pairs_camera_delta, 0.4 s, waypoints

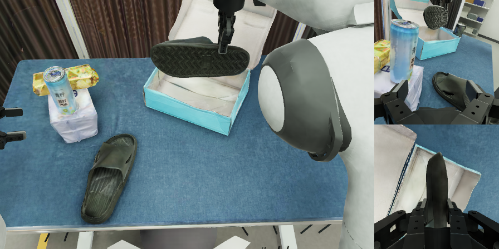R 95 -217 828, -4 67 74, 0 74 -67, 26. L -400 -3 745, 86 -9 49, 44 62 -65, 84. Camera 821, 0 -53 -85

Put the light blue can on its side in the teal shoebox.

R: position x=+0 y=+1 z=+0 rotation rx=-0.1 ry=+0.2 rz=+0.0 grip=-25 | L: position x=-25 y=-69 z=+42 rotation rx=+16.4 ry=+3.8 rz=+4.2 grip=+1
